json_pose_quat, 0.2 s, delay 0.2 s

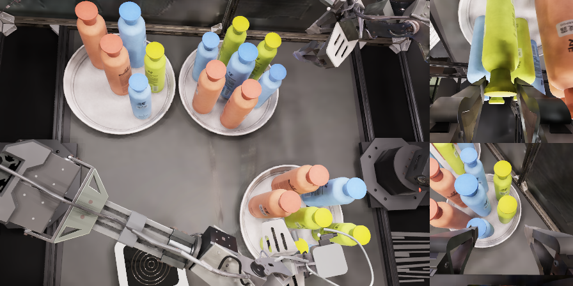R 254 -122 258, 31 46 -83, 83 -56 0, 65. L -170 -94 183, 14 -69 -72, 98 20 0, 33. Camera -109 192 846, 23 -18 -96, -5 -98 17
{"right": {"position": [0.254, -0.122, 0.258], "rotation": [0.137, -0.845, -0.448, -0.256], "gripper": 0.065}, "left": {"position": [-0.170, -0.094, 0.183], "rotation": [0.292, 0.586, 0.717, -0.239], "gripper": 0.033}}

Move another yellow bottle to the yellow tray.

{"right": {"position": [0.254, -0.123, 0.258], "rotation": [0.137, -0.846, -0.447, -0.256], "gripper": 0.066}, "left": {"position": [-0.163, -0.091, 0.181], "rotation": [0.297, 0.581, 0.720, -0.238], "gripper": 0.000}}
